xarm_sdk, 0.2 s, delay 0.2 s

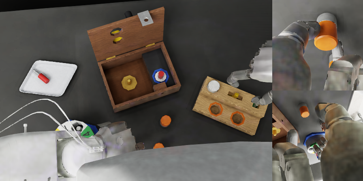R 363 -234 211, -11 13 -98, -76 -65 0, 42, tips -51 -72 198, -48 -120 197, -22 -77 97, -3 -81 92, 17 -86 82. L 271 60 35, 1 -1 -100, 50 -86 1, 26, tips -43 84 194, -41 118 194, -17 81 98, 1 83 91, 21 85 83. Camera 196 38 899, 27 -3 -96, -10 -99 0
right.set_servo_cartesian([363.0, -234.2, 210.6, -179.9, 10.1, -49.4])
right.set_gripper_position(370)
right.move_thumb(-50.7, -71.9, 198.0)
right.move_index(-47.7, -120.4, 197.0)
right.move_middle(-22.0, -77.0, 96.6)
right.move_ring(-2.7, -80.8, 91.5)
right.move_little(17.0, -86.2, 82.5)
left.set_servo_cartesian([271.0, 60.3, 34.9, 179.2, -0.3, 30.2])
left.set_gripper_position(224)
left.move_thumb(-42.6, 84.3, 193.8)
left.move_index(-41.4, 117.9, 194.2)
left.move_middle(-17.5, 80.6, 98.2)
left.move_ring(1.0, 82.6, 91.3)
left.move_little(21.3, 84.9, 83.4)

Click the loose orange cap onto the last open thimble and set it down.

right.set_servo_cartesian([363.7, -234.2, 210.8, -179.8, 10.0, -49.4])
right.set_gripper_position(387)
right.move_thumb(-50.6, -72.2, 197.9)
right.move_index(-47.6, -120.1, 196.9)
right.move_ring(-2.8, -80.8, 91.4)
left.set_servo_cartesian([270.4, 60.9, 33.9, 179.1, -0.3, 30.2])
left.set_gripper_position(333)
left.move_thumb(-44.8, 80.3, 195.4)
left.move_index(-42.9, 121.9, 195.4)
left.move_middle(-17.5, 80.6, 98.1)
